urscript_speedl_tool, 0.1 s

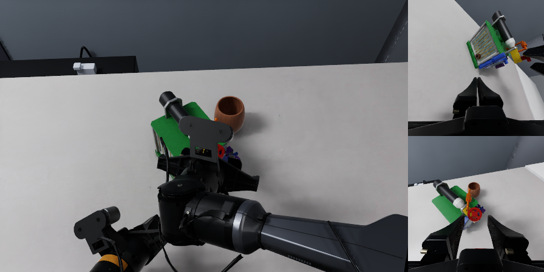R 19 538 341, 19 63 76, 97 2 -25, 50. L -93 632 256, 31 52 80, 78 -62 11, 0. Camera 719, 0 81 59, 100 0 0

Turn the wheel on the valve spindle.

speedl(in_tool([-0.001, 0.001, 0.026, 0.00, 0.00, 0.00]), a=5) # right
rq_move(125) # right
speedl(in_tool([0.000, 0.000, 0.000, 0.00, 0.00, 0.00]), a=5) # left
rq_move(255) # left
